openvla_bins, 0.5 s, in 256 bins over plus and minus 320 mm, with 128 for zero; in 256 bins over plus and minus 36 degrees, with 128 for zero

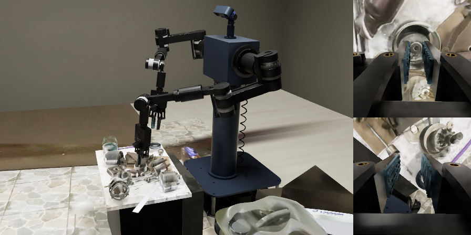R -120 51 2007, -12 98 14, -83 -18 53, 27. L -184 236 1823, -9 93 35, -57 -34 75, 15. Camera 894, 0 -94 -34

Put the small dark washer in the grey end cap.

127 127 128 130 132 129 86 128 129 128 129 128 128 93
